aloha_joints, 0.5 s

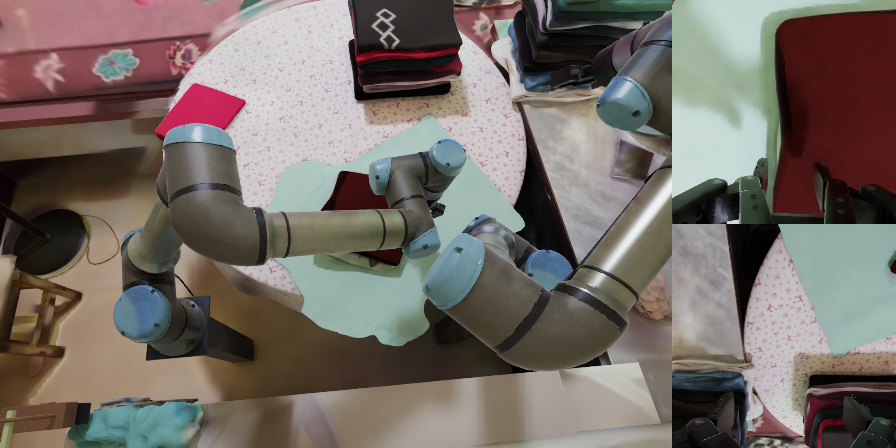R joints 44 -127 111 -95 -71 -42, 371 -529 412, 46 0 -89, 1 100 0, 87. L joints 8 -54 77 -109 -87 -55, 239 -205 92, 4 8 -100, 44 89 9, 41. Camera -195 29 1082, 39 -2 -92, -9 -100 -2
[0.137, -0.946, 1.342, -1.908, -1.524, -0.967, 0.47, 0.763, -2.210, 1.941, -1.660, -1.241, -0.729, 1.00]

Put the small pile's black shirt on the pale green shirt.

[0.162, -1.083, 1.216, -1.645, -1.522, -0.943, 0.95, 0.763, -2.210, 1.941, -1.660, -1.241, -0.729, 1.00]
